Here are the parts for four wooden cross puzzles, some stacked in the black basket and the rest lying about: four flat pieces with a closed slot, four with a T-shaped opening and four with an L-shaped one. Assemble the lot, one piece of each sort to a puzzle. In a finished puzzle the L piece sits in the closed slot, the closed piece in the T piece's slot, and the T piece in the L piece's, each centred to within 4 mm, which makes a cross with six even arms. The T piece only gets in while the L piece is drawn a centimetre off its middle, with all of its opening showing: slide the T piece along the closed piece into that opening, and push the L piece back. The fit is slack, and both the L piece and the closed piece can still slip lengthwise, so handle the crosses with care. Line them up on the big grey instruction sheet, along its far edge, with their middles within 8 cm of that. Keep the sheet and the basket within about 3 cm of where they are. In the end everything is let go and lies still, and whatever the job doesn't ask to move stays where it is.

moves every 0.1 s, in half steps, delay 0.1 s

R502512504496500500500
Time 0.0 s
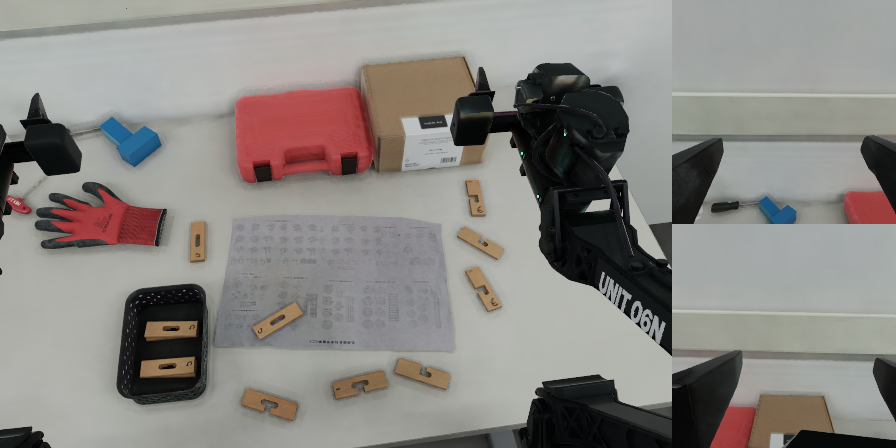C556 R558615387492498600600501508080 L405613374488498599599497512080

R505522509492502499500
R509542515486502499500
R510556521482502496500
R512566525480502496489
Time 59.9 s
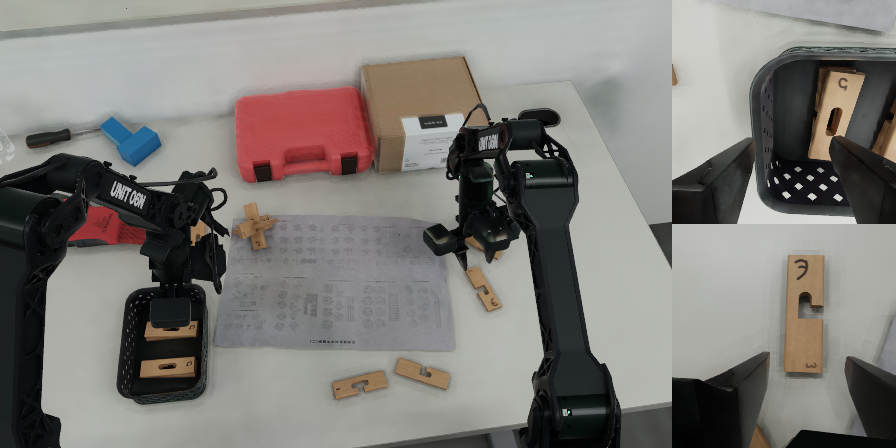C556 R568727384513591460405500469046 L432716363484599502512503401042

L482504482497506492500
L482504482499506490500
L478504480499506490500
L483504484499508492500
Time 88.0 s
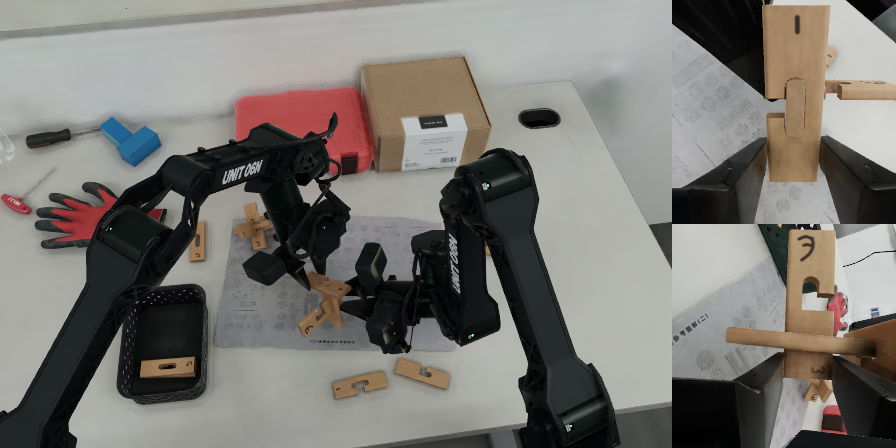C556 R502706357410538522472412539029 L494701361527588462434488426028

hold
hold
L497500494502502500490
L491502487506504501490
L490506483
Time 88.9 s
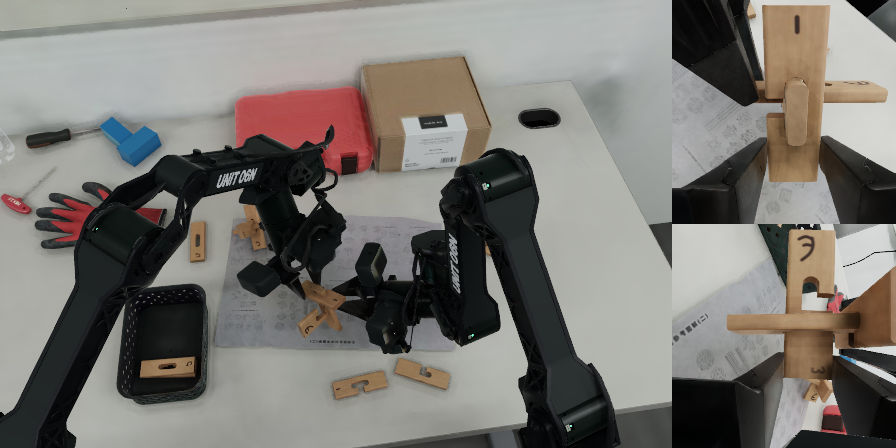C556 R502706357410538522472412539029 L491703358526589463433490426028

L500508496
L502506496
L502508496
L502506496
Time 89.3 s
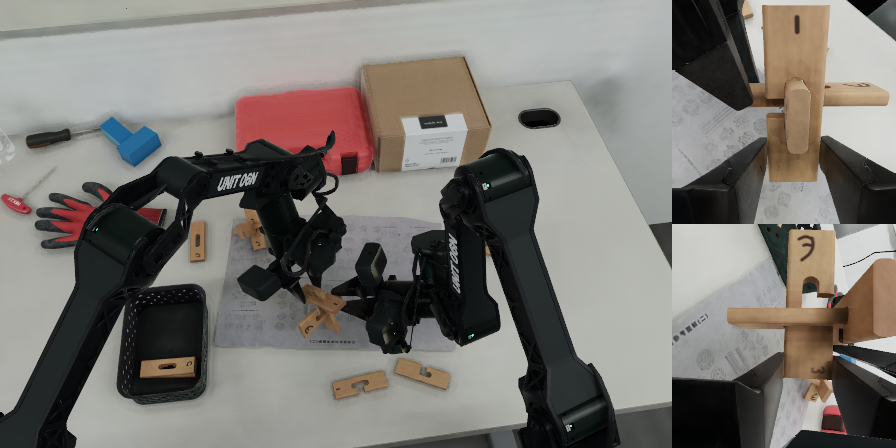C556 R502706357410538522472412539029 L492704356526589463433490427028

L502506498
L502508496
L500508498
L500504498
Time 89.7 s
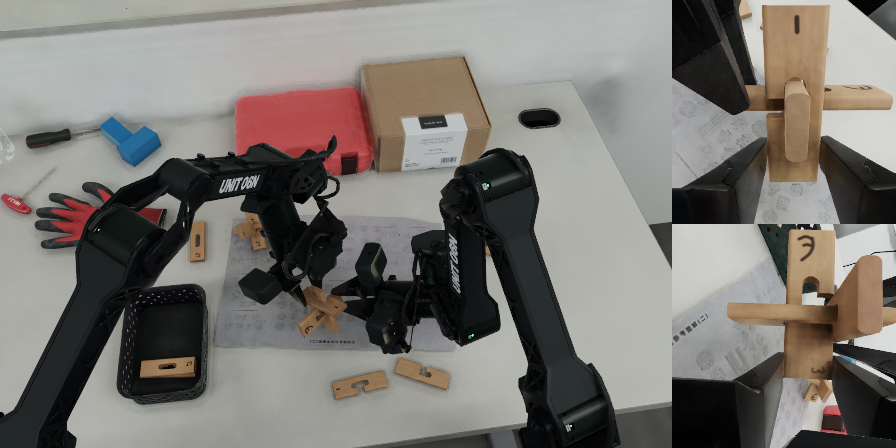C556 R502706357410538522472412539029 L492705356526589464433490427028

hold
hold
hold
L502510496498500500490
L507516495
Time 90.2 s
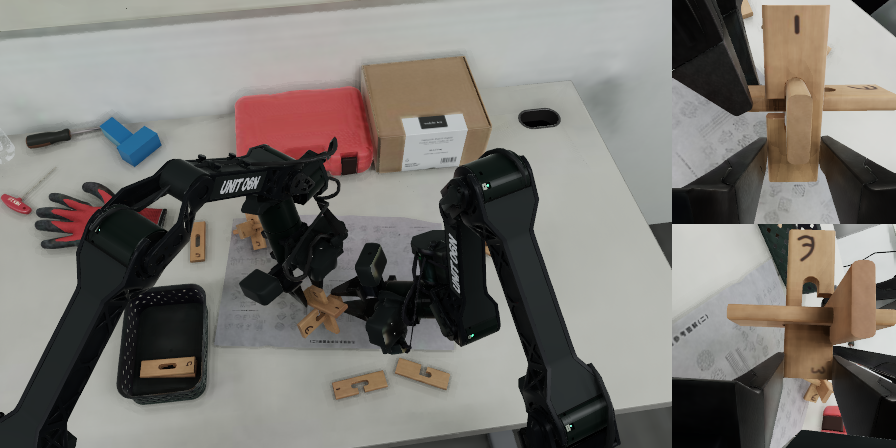C556 R502706357410538521472412539029 L492706356527589464433490427028

L505516494498500498490
L503512494
L505510494
L502510496
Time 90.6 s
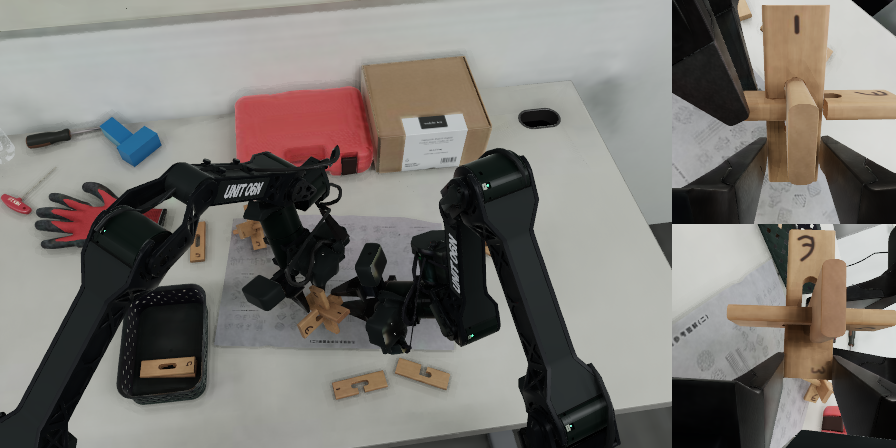C556 R502706357410538521472412539029 L493708355527589463433490427028

L501506494
L498502496
L495500493
L493500491
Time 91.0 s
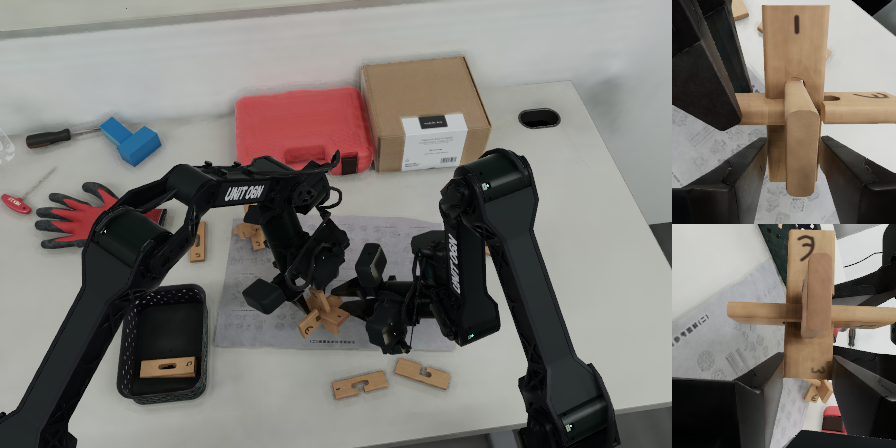C556 R502706357410538521472412539029 L493709354527589463433490427028

L494498495
hold
hold
hold
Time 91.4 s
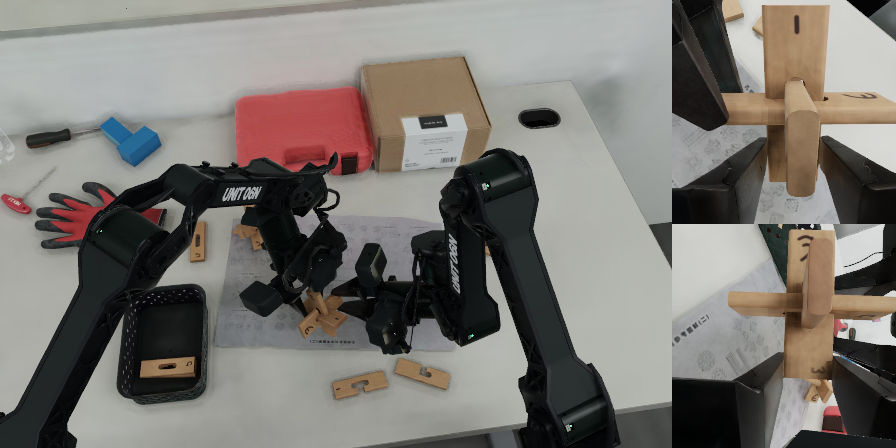C556 R502706357410538521472412539029 L492709353527589462433490427028

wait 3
L500500500500500500515
L500500500500500500515
L500502498500500500513
hold
hold
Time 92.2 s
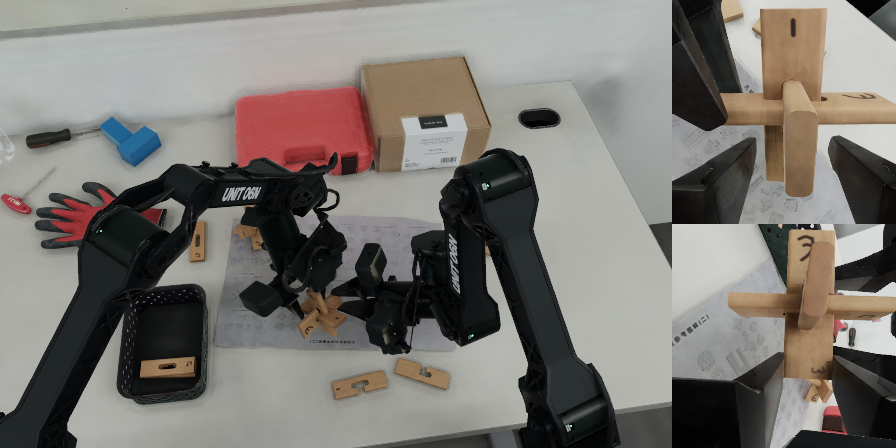C556 R502706357410538521472412539029 L492709353527589462433489427041

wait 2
L491482511
L484468519
L488472515
R502500504498506496490 L489482513500498502500
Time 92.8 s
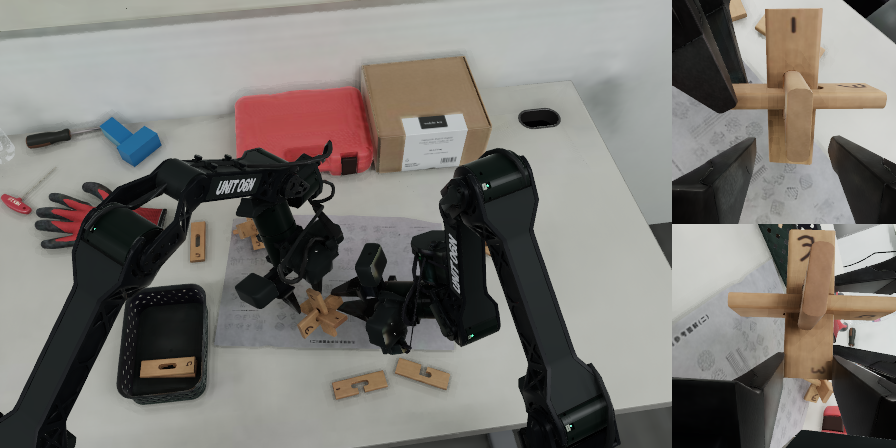C556 R502706357410538521472412539029 L490705355528588462433489426041

R501500508497510494490 L488484515500496502500
R501502506495510493490 L486482517502496502500
R502504504494508495490 L487486513502496502500
R502500502496506498490 L491488509500496502500
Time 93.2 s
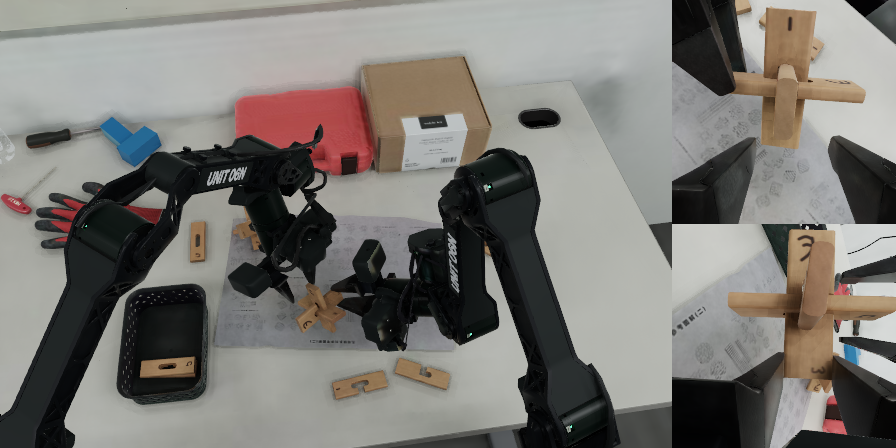C556 R503706359413541526471414542029 L488702358527589464435489425041

R502500502496506498490 L493492509
R502502502496506498490 L493492509500498502500
R502502502496504498490 L493492505
R500502500496504498490 L493492505500496502500
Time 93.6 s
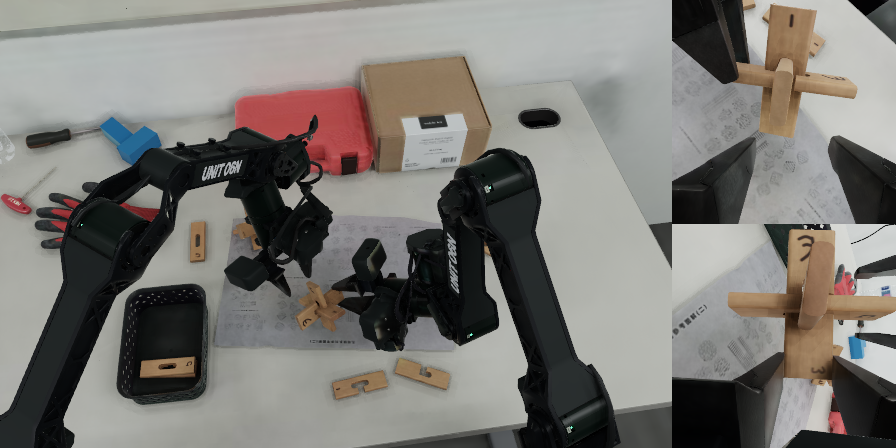C556 R503706359414543528472415545029 L487700360527589464436489424041

R500502500496504498490 L495494506
R500500500 L498496504
hold
hold
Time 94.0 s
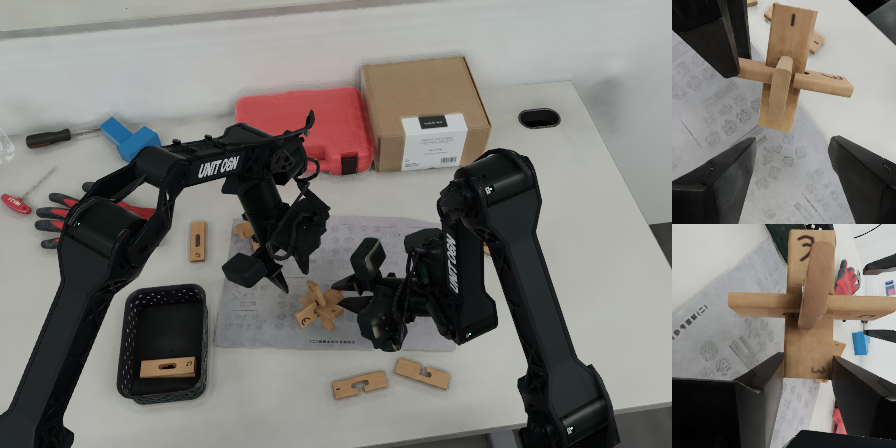C556 R503706359416545529472416547029 L486699360527589464438488423041

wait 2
R501504508493514493490 L485504513501486506500
R504504517485526486490 L470506523503470512500
R506504523480534482490 L463510526503462514500
R506504523480534484490 L467514527503462514500
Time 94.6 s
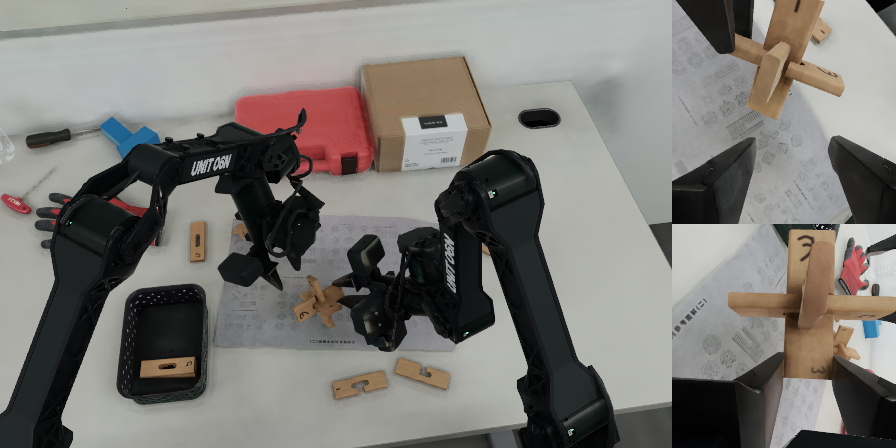C556 R503707361422552535473421555029 L482700363526591468449485415041

R504502522479534486490 L470518523503462514505
R502502522479534488490 L470518523503462512505
R502502522479534488490 L470518521503460512500
R502502522479532488490 L470518523503460510500
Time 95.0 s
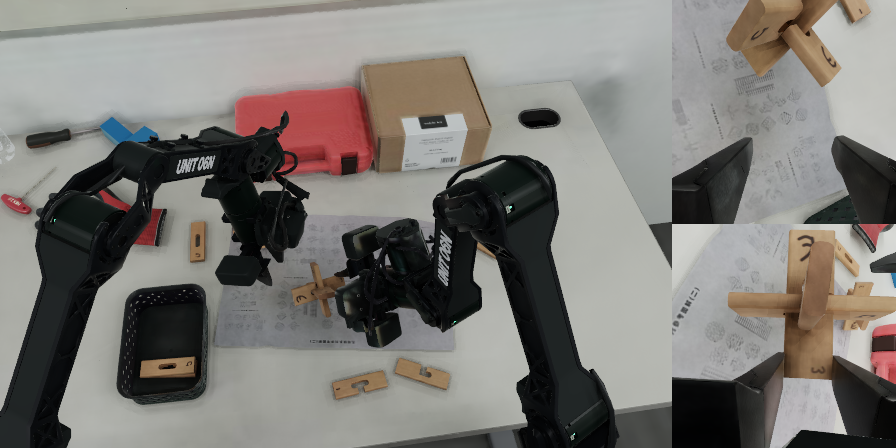C556 R504707365436564543479432570029 L477703367525594476471484406045

R502502522477532490490 L470516521503462510500
R500502522477534492490 L470516523503462510500
R500502520477534492490 L470518523505460509500
R500502520477534492490 L470518521505460509500
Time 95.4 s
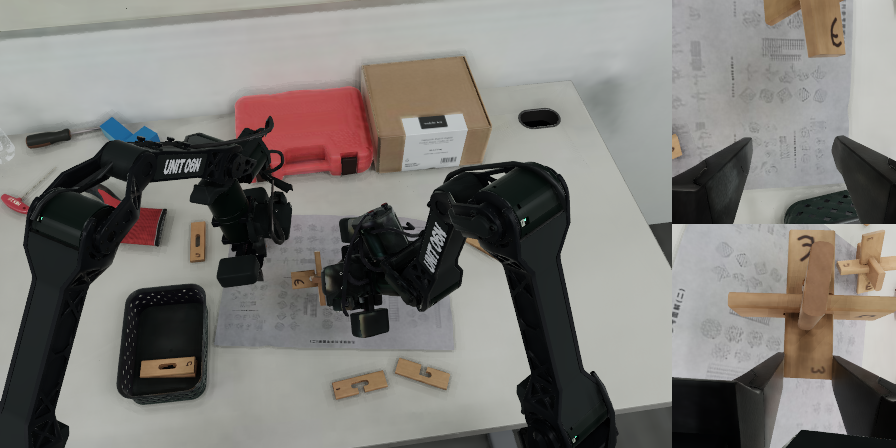C556 R505708369453576545493447584029 L470707372522597486501485401045

R500500520477534494490 L470516521503460506500
R498500520476534496490 L470516521503462506500
R496500520476532498490 L470516521503460506500
R498502518474532497490 L470518521505460507500
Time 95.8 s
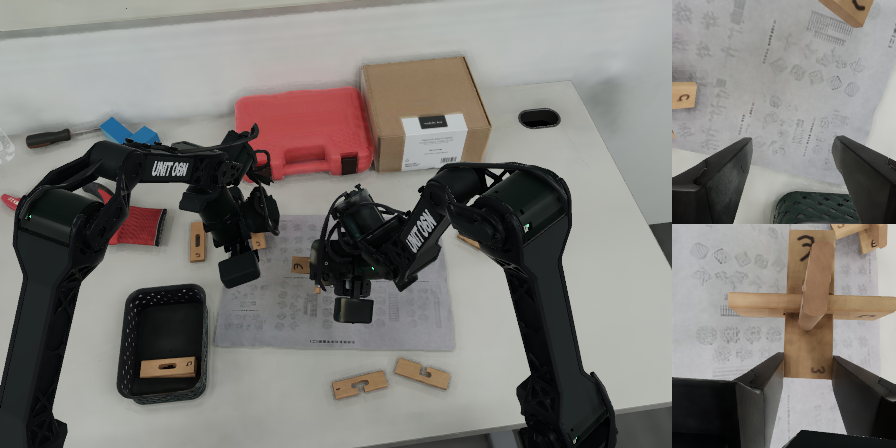C556 R505708373467585541512461591029 L464711376519598495529489405045

R496504518474534497490 L472518521506460505500
R494502518476534498490 L472516521506460505500
R496502520476534500490 L472514521506460503500
R494502518476534502490 L470518521504460502500
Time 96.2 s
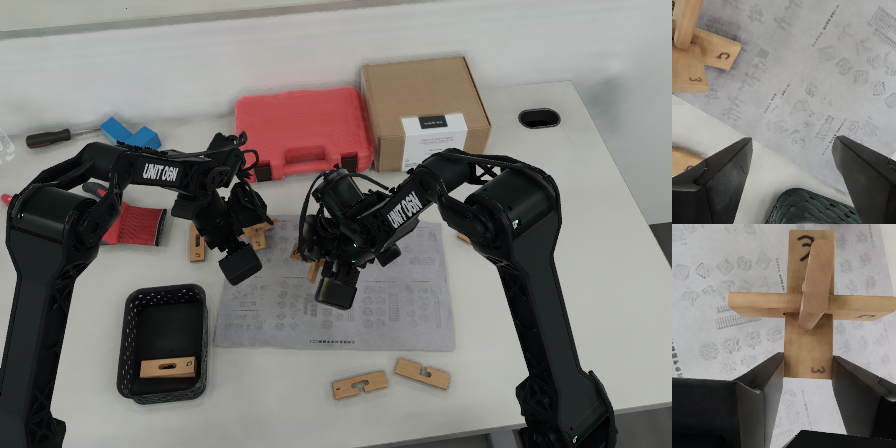C556 R504709376476591533530474592029 L459713380516599503552494415046

R494502518476534504490 L470518521504460502500
R494502518476534504490 L470518521506460503500
R490502517476534504490 L470518521508460501500
R492502517475534506490 L472518519506460499500
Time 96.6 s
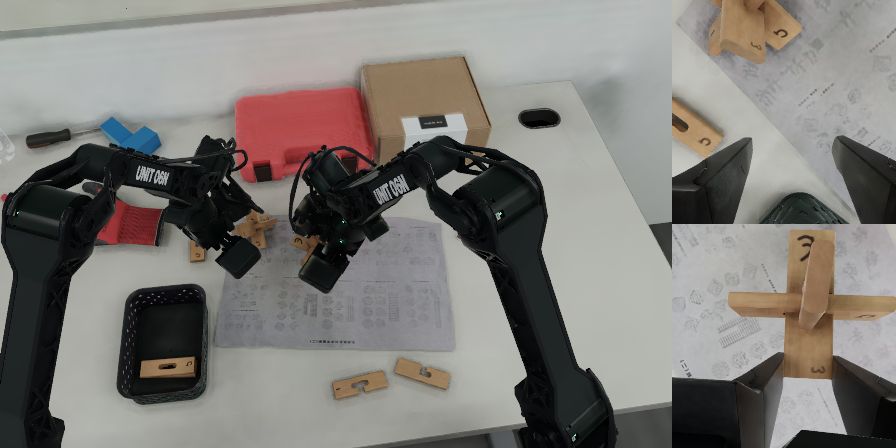C556 R503709379481596523552490585029 L453717384512599511573499432046

R490502515477534506490 L470518519506460499500
R488502515477534508490 L470516521506460501500
R490502517479534508490 L470516521508460499500
R486500517479534510490 L472516519508462499500
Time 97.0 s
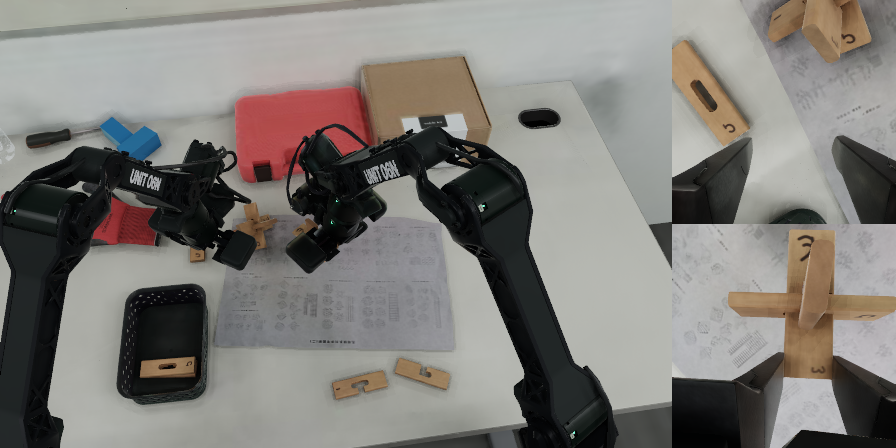C556 R501710382483598512571504570029 L447720388508598519589502455046

R488500517479534510490 L472516519508462497500
R486500517479534510490 L470516519508460497500
R486502515479536512490 L470518519508460497500
R486500517481536512490 L472516521508460497500
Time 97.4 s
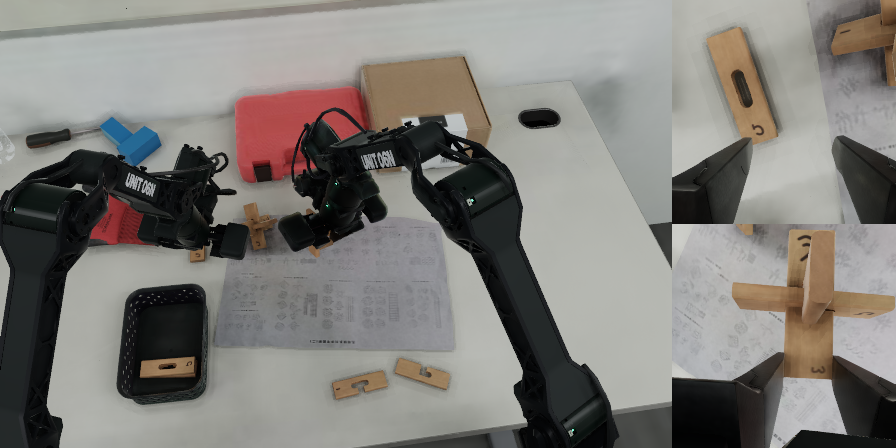C556 R498710385477597501586520547029 L441724392502596527599502484046

R486502515481534512490 L472516519511462495500
R484500517483534512490 L472516521511462495500
R484500517482536514490 L481510512506476497500
R484500517482536514490 L492504503502492498500
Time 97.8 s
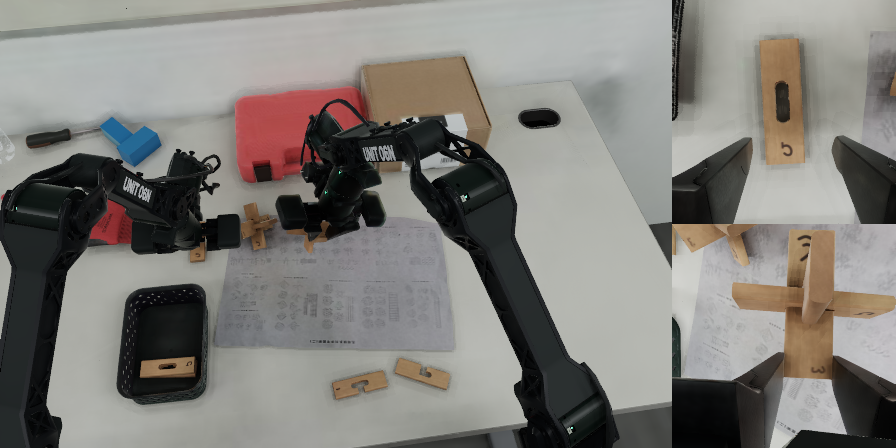C556 R495711388468595496592532521029 L436727396496594533599500510046

R484500517484534517490
R484502517484534517490
R484502515484536517490
R484500515486536517490
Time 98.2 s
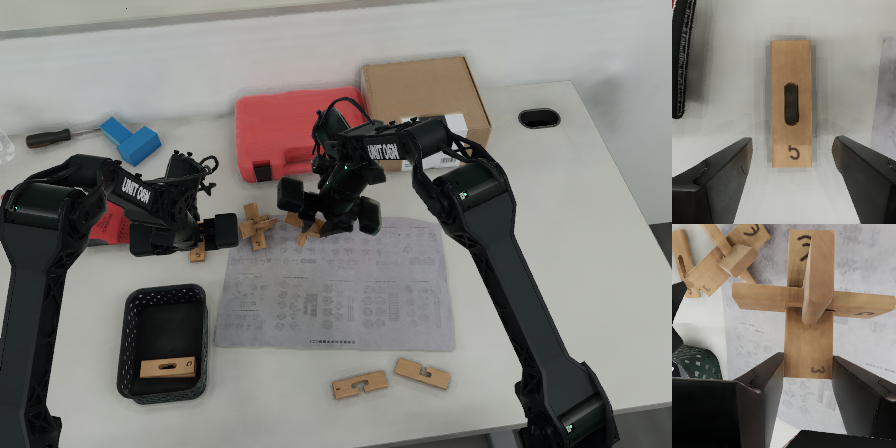C556 R492711391457590495590542494029 L435727396496594533599500512046

R486500517486536515490
R484502517486536517490
R484504517486536517490
R485508513488536517490
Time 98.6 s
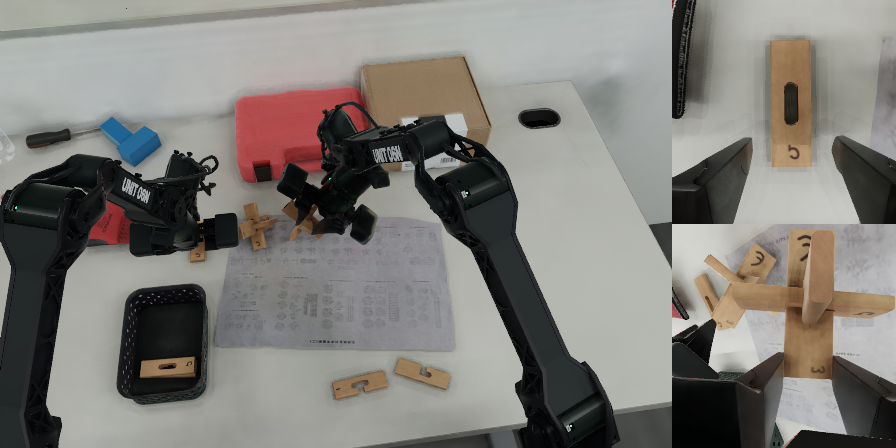C556 R489711394447585499580550468029 L435727396496594533599500512046

R484516515488536517490
R484524515490536517490
R491516511495522512490
R496518504497510506490
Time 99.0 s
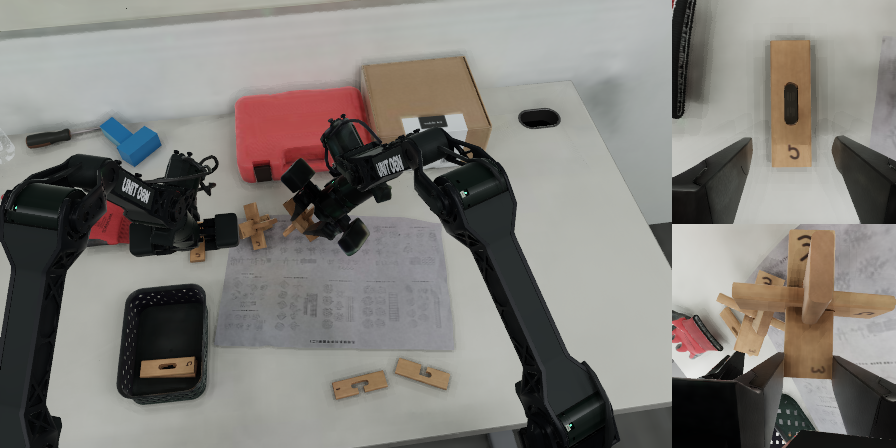C556 R486714397439579508564555446029 L435727396496594533599500512046

R498518502
R498520502
R500518502498504500490
R498514502
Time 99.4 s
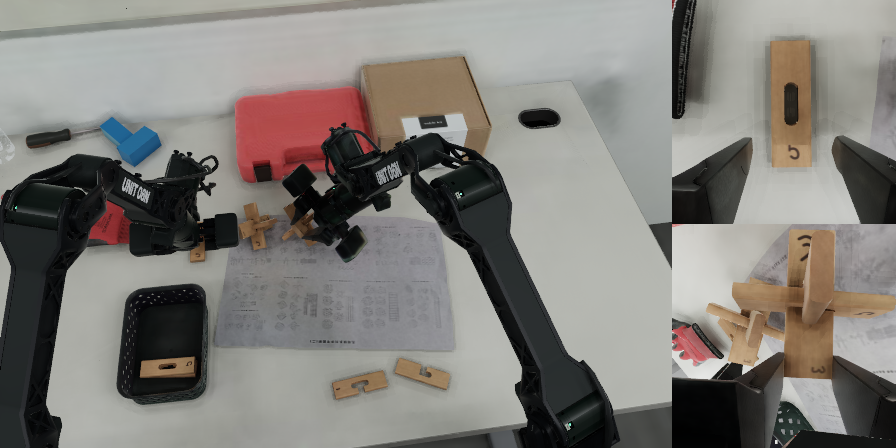C556 R485718397438578509561555444029 L435727396496594533599500512046

R500512502
R498512502500502502490
R500512500
R500508502
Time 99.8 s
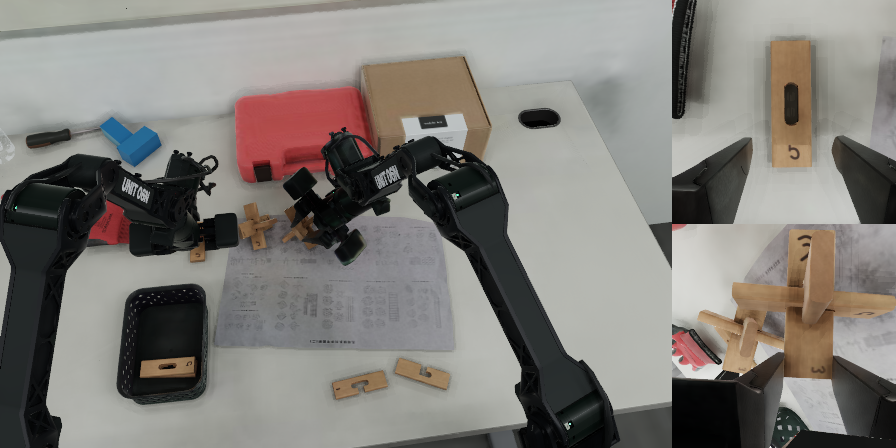C556 R485720397438578509560555443029 L435727396496594533599500512046

R500506502
hold
hold
hold
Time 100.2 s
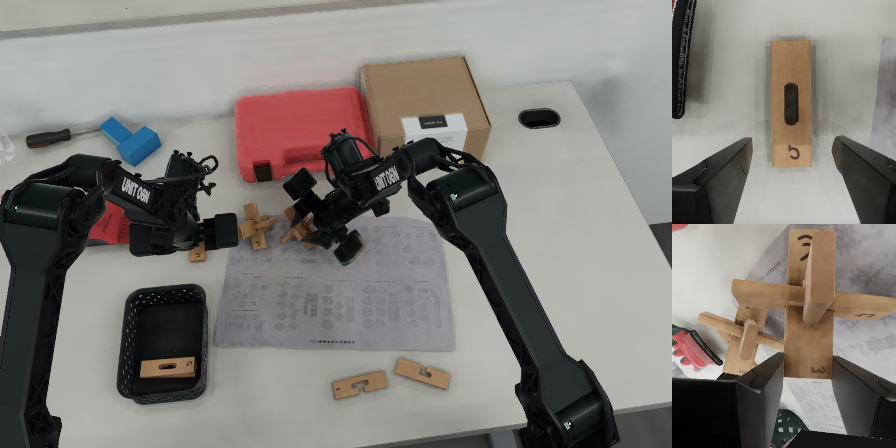C556 R485721398437577510560556443029 L435727396496594533599500512046

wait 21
R500500500500502500516
R500500498500502500516
R500500498500500500514
hold
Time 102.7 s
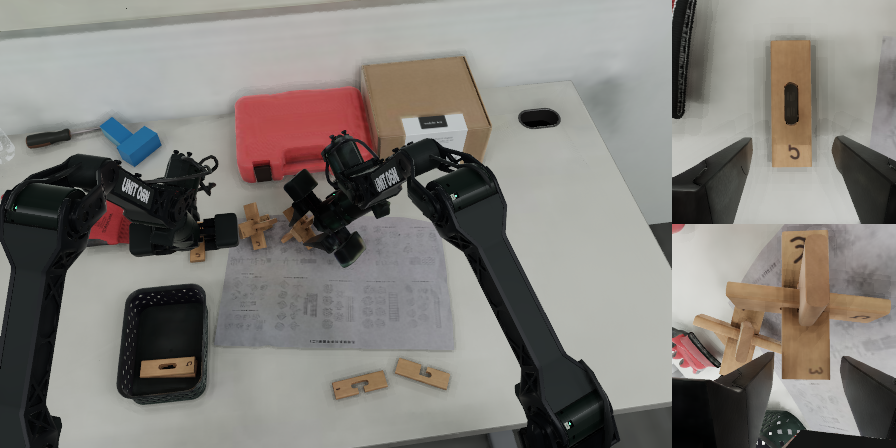C556 R485722397437577510559556442042 L435727396496594533599500512046

hold
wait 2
R514480497
R528464497
R555454495494508497500
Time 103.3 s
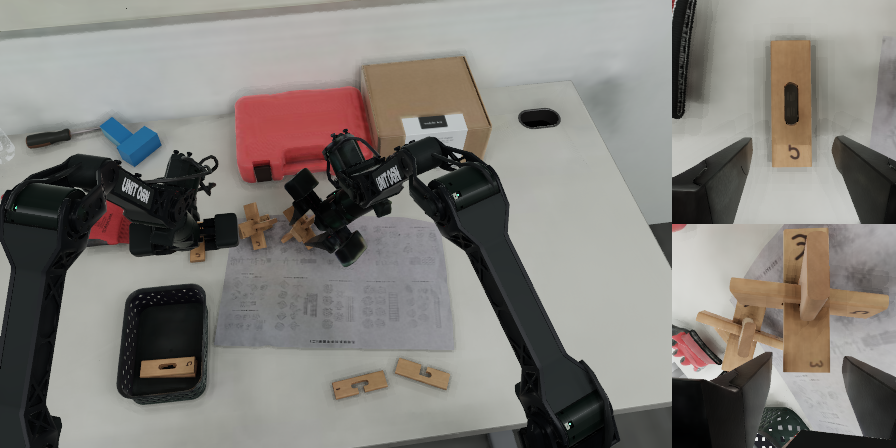C556 R486719397437577510559556442043 L435727396496594533599500512046

R573452497491516493500
R575472497485524488500
R568494503481530486500
R562508504479532486500
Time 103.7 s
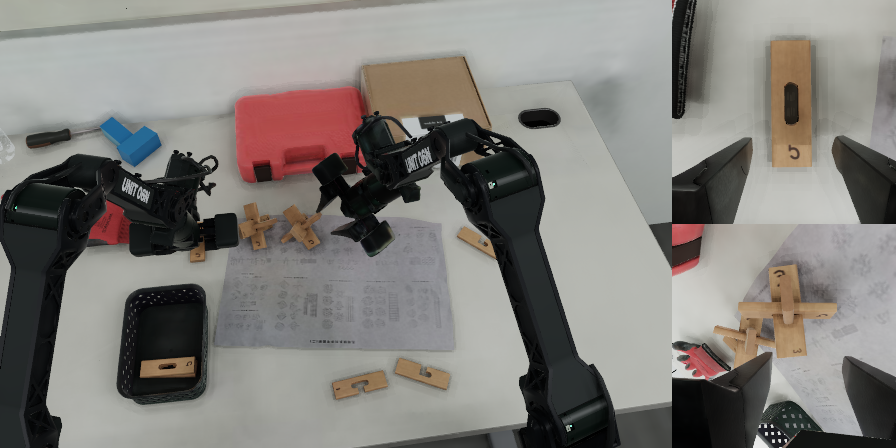C556 R500712397443581512554548431043 L435727396496594533599500512046

R560512506480534484500
R558512508481534484500
R558514508481534484500
R555512510483534486500
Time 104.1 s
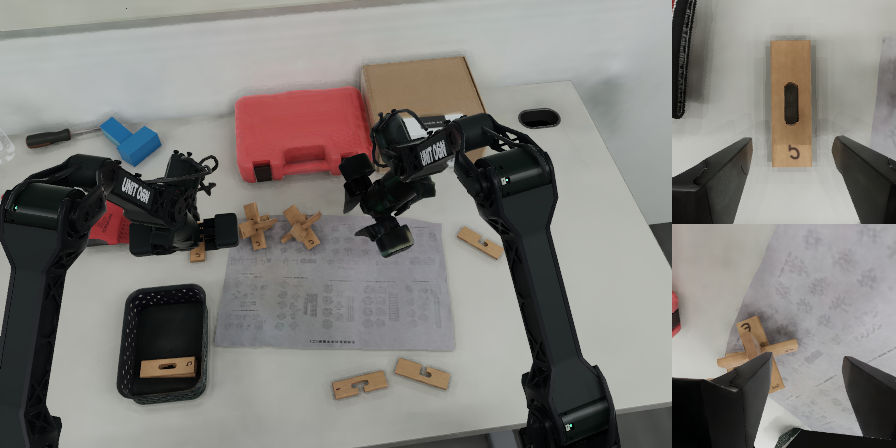C556 R510714398453588512543534416043 L435727396496594533599500512046

R556512508483534486500
R558516506483534484500
R558514508483534484500
R560516508483534484500
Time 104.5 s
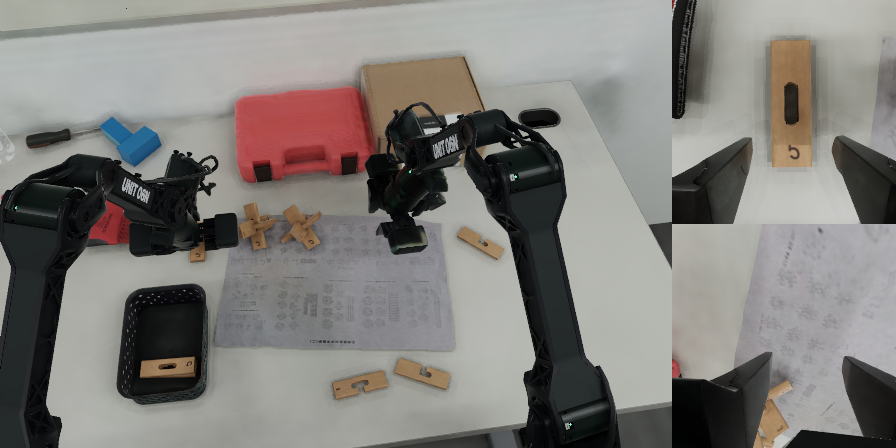C556 R521716400465593511525520405043 L435727396496594533599500512046

R558514508485534484500
R560514506486536482500
R558514506486536482500
R560516508486534482500
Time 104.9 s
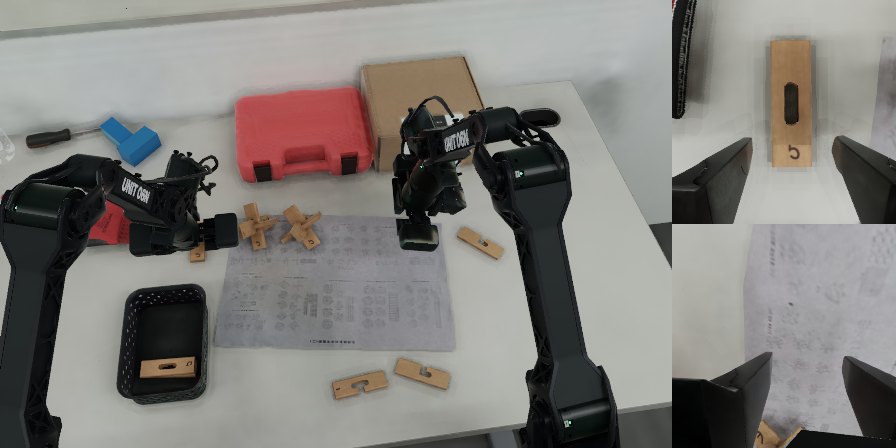C556 R534719401480598507500507400043 L435727396496594533599500512046

R560516508486534482500
R562516506488536483500
R562516506488536483500
R561514508488534481500
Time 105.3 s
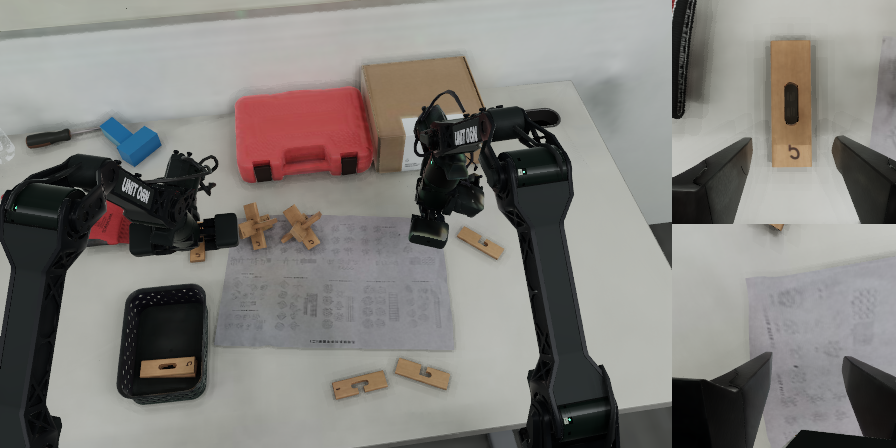C556 R544721403492600502479500402043 L435727396496594533599500512046

R560514508490534481500
R556514506490532481500
R550512507493528485500
R540508506495522487500
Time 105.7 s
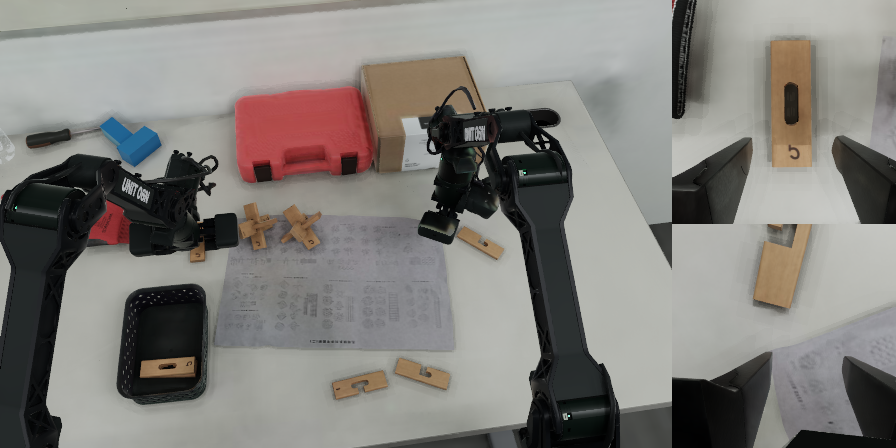C556 R557725404506600494455497411043 L435727396496594533599500512046

R522504500497512494500
R518504502497508494500
R518506502497510494500
R520504504497510494500
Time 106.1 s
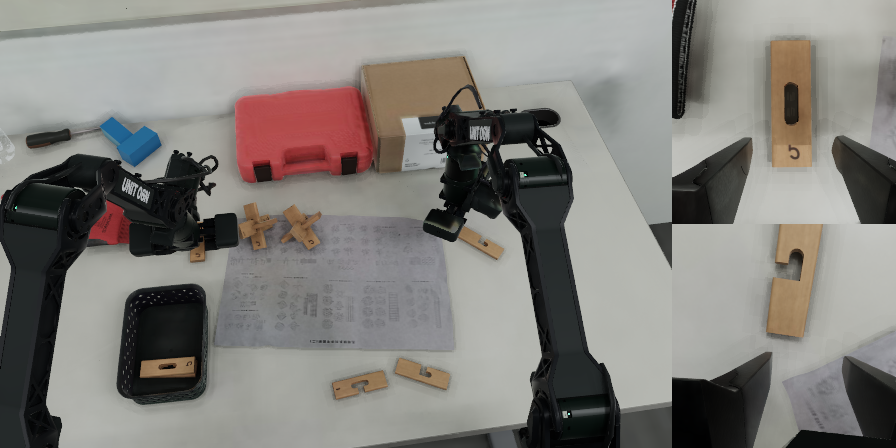C556 R562726405511599491447498415043 L435727396496594533599500512046

R516502502499510494500
R514504499499506494500
R512504501498506496500
R512504501498506496500
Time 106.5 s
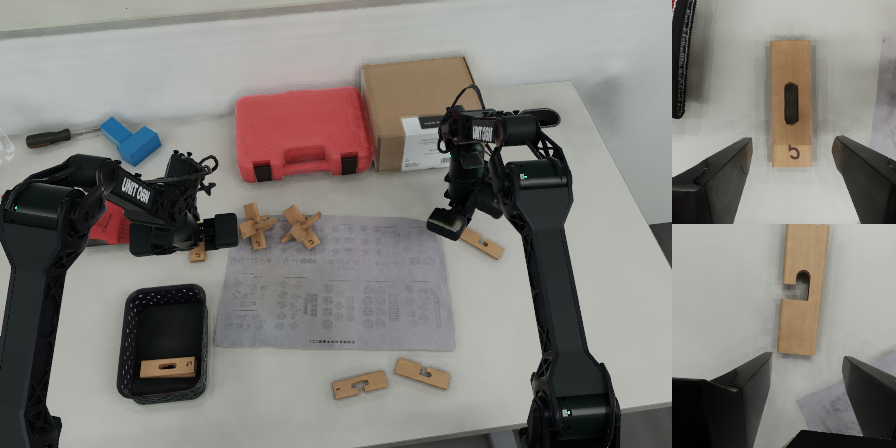C556 R565727406514598489442499419043 L435727396496594533599500512046

R512502501498506496500
R510502501498506496500
R504502500
hold
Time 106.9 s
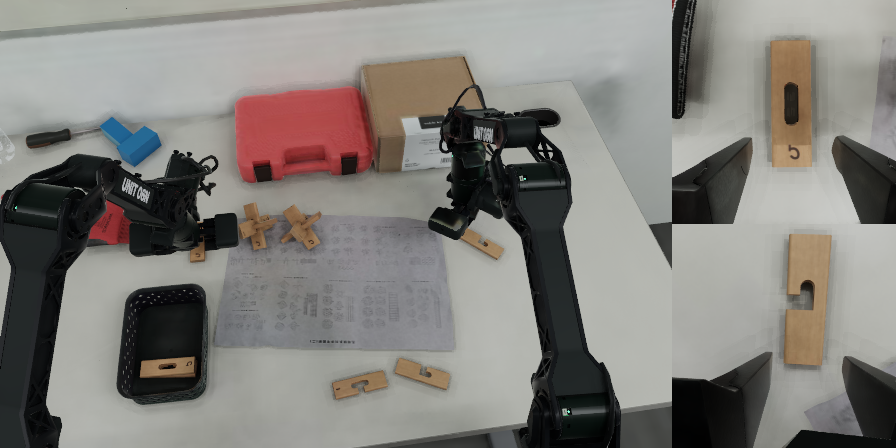C556 R567728406516598487438500421043 L435727396496594533599500512046

hold
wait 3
R500512500 L502512500
R500520500 L502520500
R502524500 L500522500
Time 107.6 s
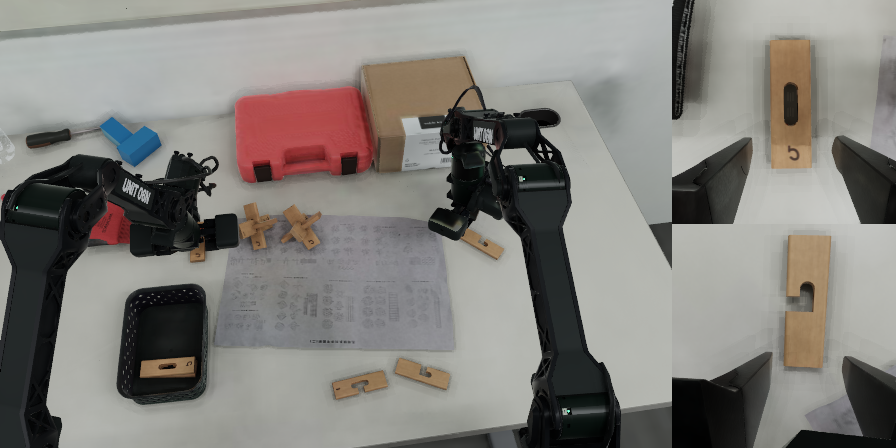C556 R567729405516598487438499421043 L435729396496594533599500512046

R500518500 L500516502
R500514502 L500512502
R500512502 L500512502
R500512502 L500512502
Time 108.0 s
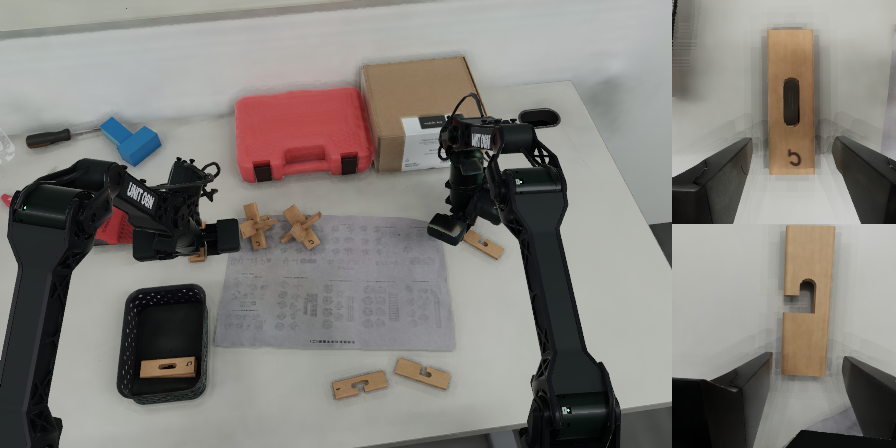C556 R567732405516598486438499421043 L435732396496594533599500512046

R500512502 L500512500
R500514500 L500512502
R500510500 L500508502
R500504500500500500460 L500504502500500500460
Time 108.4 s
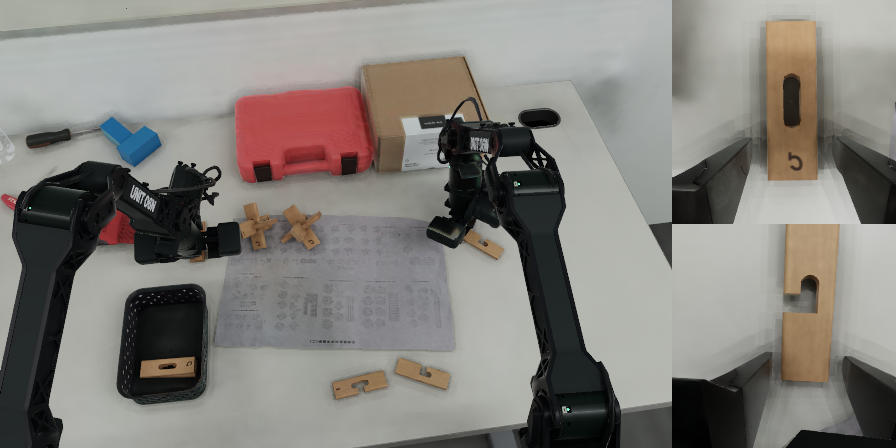C556 R567735405516598487438499421043 L435734396496594533599500512046

R500502500500500500460 L500502502500500500460
R500500500500500500470 L500500502500498500467
R500500500500500500473 L498500500500498500473
R500502498500500500473 L500502500500500500473
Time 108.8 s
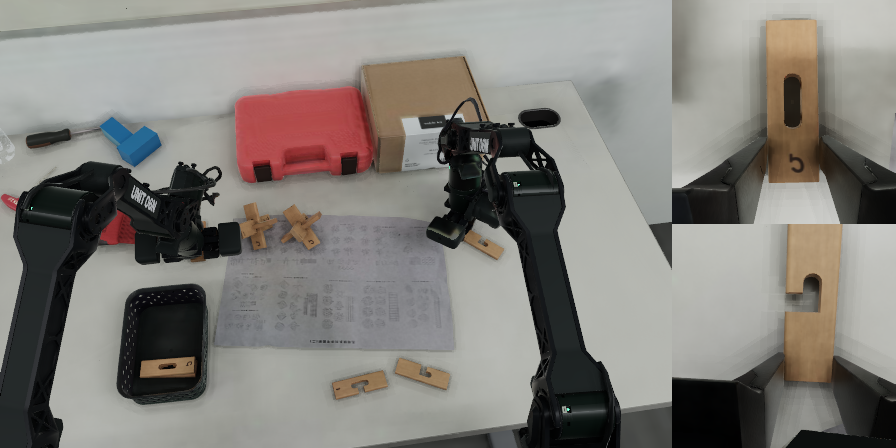C556 R567735405516598487438500421028 L435735396496594533599500512028

R500500500500500500473 L500500500500500500473
hold
hold
hold
hold
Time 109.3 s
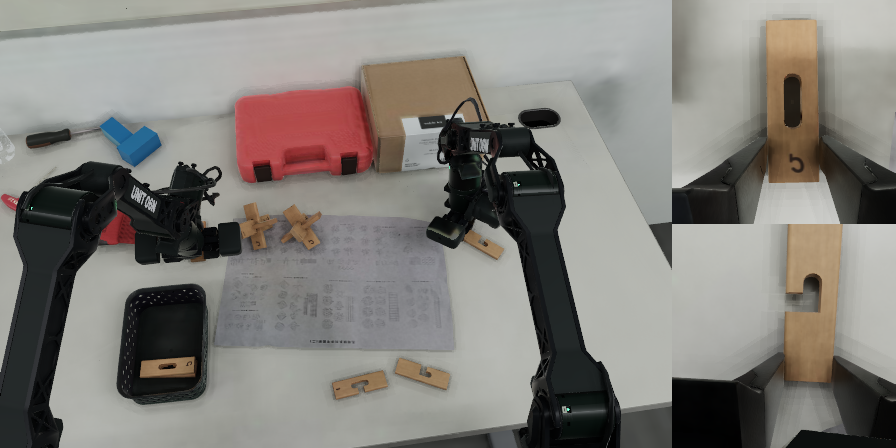C556 R567735406516598487438500421028 L435735396496594533599500512028

R500478500 L500494500
R498452500500498502490 L500486500
R487444491504482504490 L500474500
R478444482505466509490 L502470500
R472462477507458509490 L506462497496504498490
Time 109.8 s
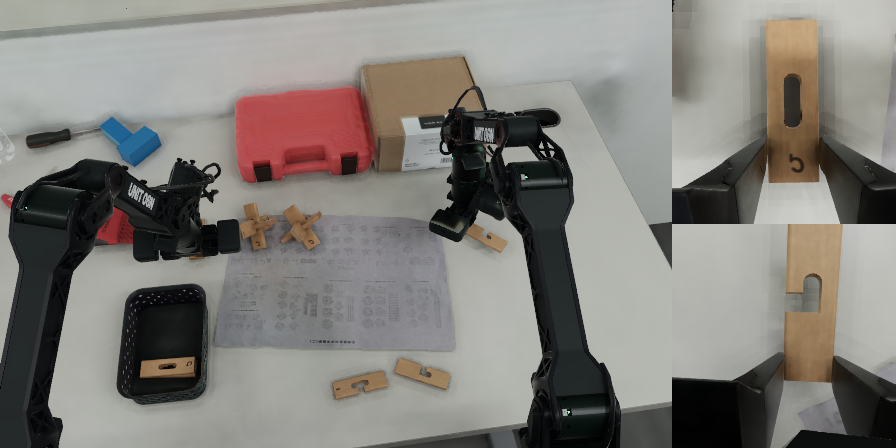C556 R567727405516598487440499420028 L435732396496594533599500512028

R472476479509460509490 L511458493494508497490
R473486473507460507490 L517456492492512495490
R472488479507458507490 L519460490491514493490
R472488479507458507490 L521464490489514491490
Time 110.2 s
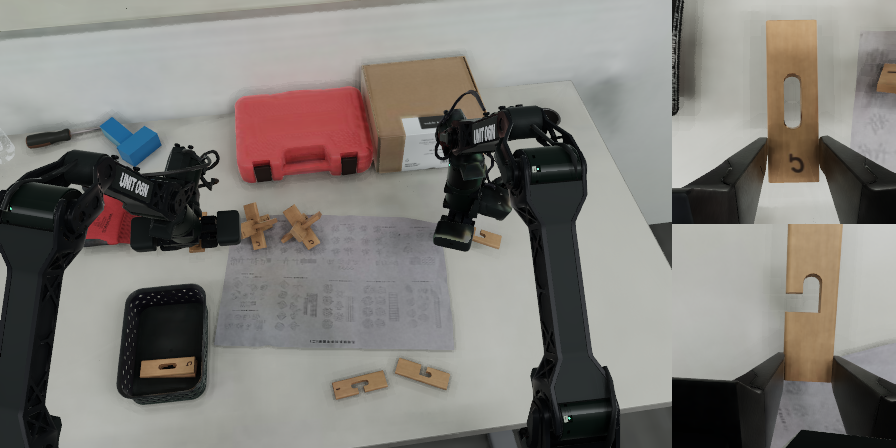C556 R561722399511599497469501405028 L438723395500596529600498506028

R470488477507460507490 L521466490491514493490
R472488477510460505490 L519468488491514493490
R472488479510460503490 L521470488491514491490
R472488477510458503490 L521472490491514491490
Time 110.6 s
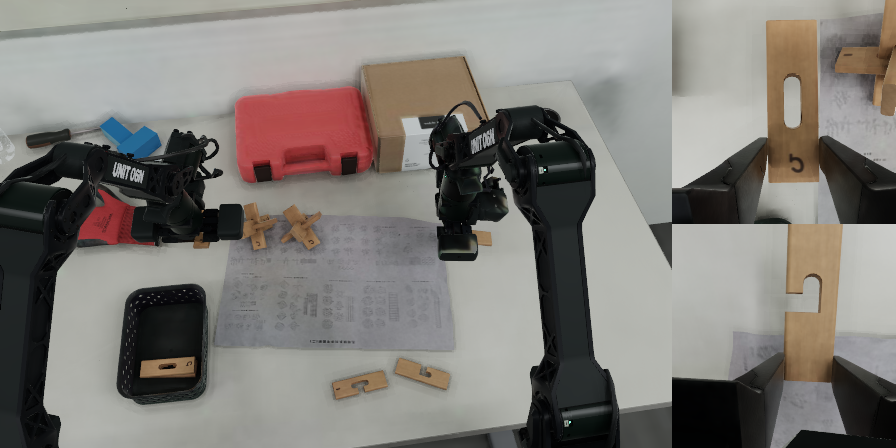C556 R556720395507600504494504400028 L441718393507597523600493498028

R472490477510458505490 L521474490491514491490
R472490477510458503490 L521474490491514491490
R472490477510460503490 L521474488491514491490
R472488477512460503490 L521474488491514491490
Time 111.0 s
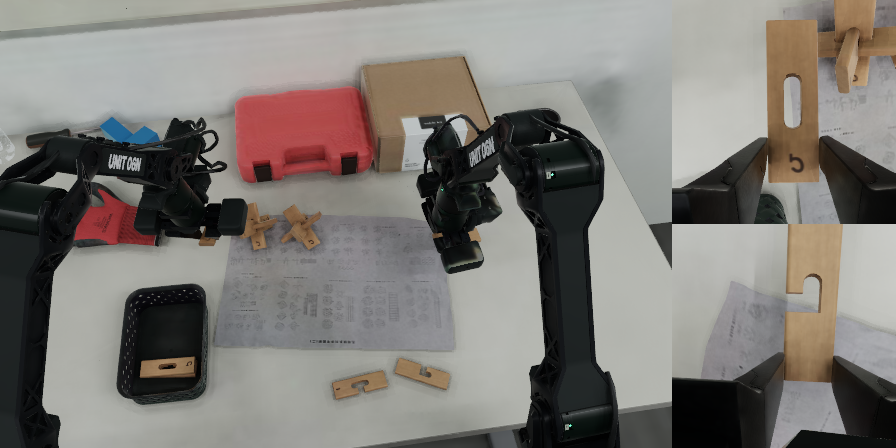C556 R550718390501599512522511403028 L446712391515598515599486490028

R472488477512460503490 L521476488491514489490
R472488477512460501490 L521476490491512489490
R472490477512460499490 L523476490491512489490
R472488477512460499490 L523476488491512489490
